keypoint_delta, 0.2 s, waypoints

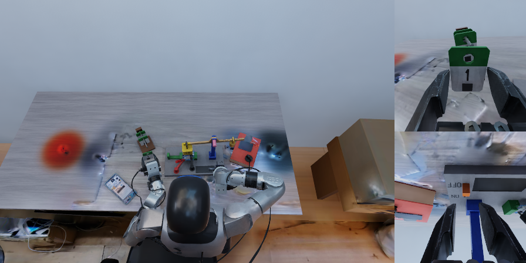R 81 976 354, -1 87 50, -100 0 -2, 26. L -250 960 410, -36 4 93, 92 14 35, 45. Camera 1049, -2 87 50, 100 2 0

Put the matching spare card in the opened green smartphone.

R500500500504500500495500499 L453488479518521491600527534
